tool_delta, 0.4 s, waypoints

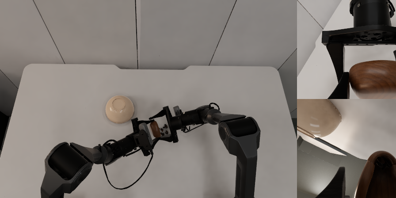R 46 951 311, -89 45 -8, 30 44 -84, 82. L 40 917 290, 75 40 52, 34 44 -83, 70. Camera 1043, 2 91 42, 100 -2 0

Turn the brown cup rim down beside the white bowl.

R500500487499500500503 L500500500500500500459
